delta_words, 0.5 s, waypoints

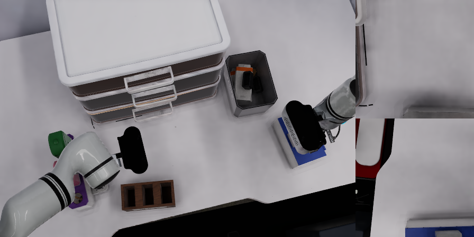R 289 861 211, -4 100 -1, -34 0 94, 58. L -205 940 140, -22 97 12, 27 18 -95, 45. Camera 978, 0 96 28, 100 0 0

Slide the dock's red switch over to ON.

R right 0 tipaway 0 open 1 L left 5 down 1 away 17 tipaway 0 open 1
